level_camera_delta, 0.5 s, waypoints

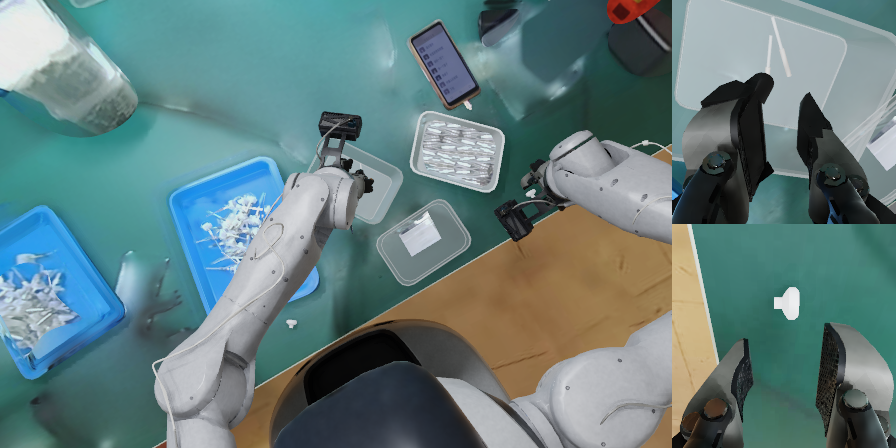R 390 1310 191, 0 100 0, -56 0 83, 36. L 36 1258 208, 23 93 30, 97 -19 -15, 12. Camera 1360, 0 100 10, 100 0 0

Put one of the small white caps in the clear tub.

R500500500500500500499 L478496452508564511524
